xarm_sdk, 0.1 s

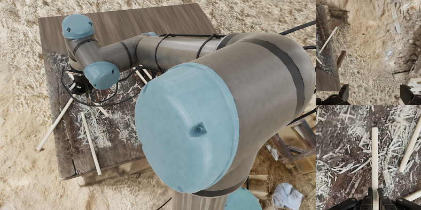R 530 -51 41, -1 0 -100, -39 92 0, 11. L 374 354 440, 49 -2 -87, 0 100 -2, 87. Camera 74 4 763, 40 -34 -85, -37 -91 19
right.set_servo_cartesian([530.4, -50.6, 40.9, 179.9, -0.3, -157.3])
right.set_gripper_position(103)
left.set_servo_cartesian([374.3, 354.1, 440.0, -178.6, 29.2, -179.4])
left.set_gripper_position(845)

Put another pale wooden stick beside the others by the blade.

right.set_servo_cartesian([531.3, -50.9, 48.1, 180.0, -0.2, -157.3])
right.set_gripper_position(0)
